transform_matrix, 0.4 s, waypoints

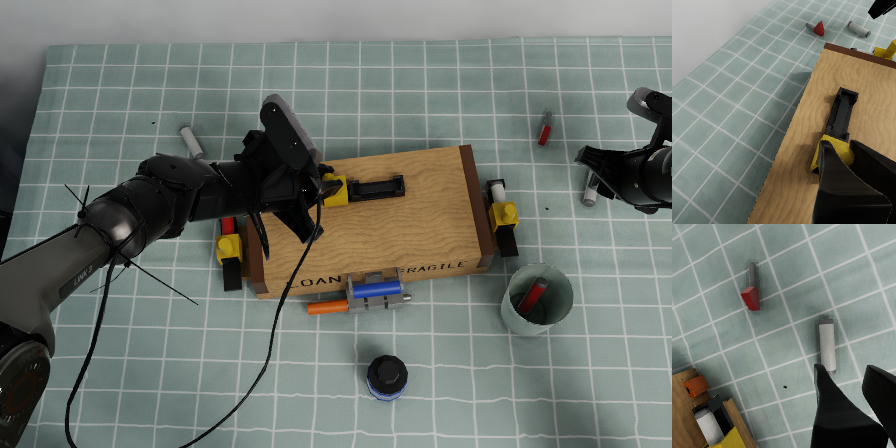R 377 -319 58, 37 7 -93, -33 -92 -20, 27. L 358 31 116, 37 -68 -64, -87 -48 0, 15. Camera 3 0 849, 38 3 -93, 0 -100 -3
right matrix: 0.867 -0.335 0.368 0.377 -0.384 -0.921 0.068 -0.319 0.316 -0.200 -0.927 0.058; gripper: 0.027
left matrix: 0.309 -0.875 0.373 0.358 -0.556 -0.485 -0.675 0.031 0.771 0.001 -0.636 0.116; gripper: 0.015

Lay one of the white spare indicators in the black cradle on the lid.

right matrix: 0.866 -0.305 0.396 0.396 -0.363 -0.929 0.078 -0.315 0.344 -0.211 -0.915 0.018; gripper: 0.028
left matrix: 0.307 -0.876 0.372 0.358 -0.557 -0.483 -0.676 0.031 0.772 0.001 -0.636 0.116; gripper: 0.000
